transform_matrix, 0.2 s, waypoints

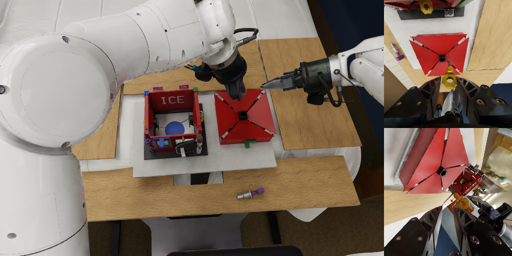R 493 -192 183, 14 85 -51, -65 47 60, 21. L 473 -119 193, 4 -46 -89, 100 2 4, 32. Camera 89 34 735, 44 -2 -90, -4 -100 0
right matrix: -0.751 -0.646 0.136 0.493 -0.248 0.467 0.849 -0.192 -0.612 0.604 -0.511 0.183; gripper: 0.021
left matrix: -0.001 0.999 0.043 0.473 0.889 0.020 -0.458 -0.119 -0.458 0.037 -0.888 0.193; gripper: 0.032

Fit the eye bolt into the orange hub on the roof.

right matrix: -0.750 -0.647 0.138 0.493 -0.246 0.466 0.850 -0.192 -0.614 0.603 -0.509 0.183; gripper: 0.022
left matrix: -0.031 0.999 0.022 0.454 0.868 0.038 -0.495 -0.135 -0.496 0.004 -0.868 0.165; gripper: 0.001
